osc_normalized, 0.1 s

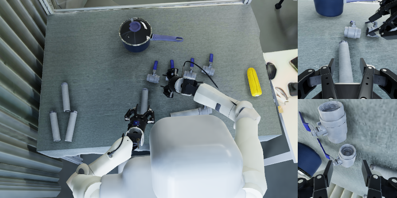R 509 -42 73, 49 39 -78, -87 25 -43, 52. L 384 68 67, 83 -23 -50, -21 -97 10, 54. Camera -6 54 1277, 33 -1 -94, -7 -100 -1

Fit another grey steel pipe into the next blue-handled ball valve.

[0.010, 0.009, -0.010, 0.007, 0.000, -0.009, -0.21, 0.007, 0.002, 0.003, 0.002, -0.007, 0.018, -0.22]
